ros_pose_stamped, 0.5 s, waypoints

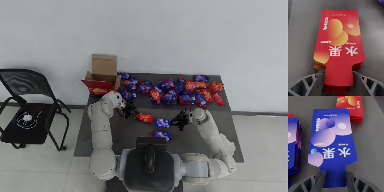R 387 -180 59, 8 68 -73, 99 -11 1, 27. L 465 92 22, -16 -67 -73, -97 23 0, 33. Camera -161 28 1243, 56 1 -83, 3 -100 1
right_pose: {position: {x: 0.3867, y: -0.1796, z: 0.0587}, orientation: {x: -0.692, y: -0.621, z: -0.277, w: 0.244}}
right_gripper: {position: 0.0267}
left_pose: {position: {x: 0.4650, y: 0.0921, z: 0.0223}, orientation: {x: 0.579, y: -0.728, z: 0.227, w: 0.289}}
left_gripper: {position: 0.0330}

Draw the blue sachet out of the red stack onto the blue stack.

right_pose: {position: {x: 0.3680, y: -0.1753, z: 0.0583}, orientation: {x: -0.664, y: -0.652, z: -0.261, w: 0.257}}
right_gripper: {position: 0.0162}
left_pose: {position: {x: 0.4696, y: 0.1033, z: 0.0393}, orientation: {x: 0.578, y: -0.729, z: 0.230, w: 0.285}}
left_gripper: {position: 0.0483}
